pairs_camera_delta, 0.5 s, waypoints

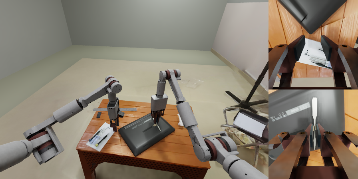R 136 195 794, -1 83 56, 96 -15 24, 7. L -108 222 759, 1 83 55, -16 54 -82, 36. Base. Camera 655, 1 -83 -55

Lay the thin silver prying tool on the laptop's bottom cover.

R: position x=-1 y=+7 z=+3 grip=-2 | L: position x=+1 y=-1 z=+1 grip=+1 | base forward=+0 left=+0 turn_left=-0.1
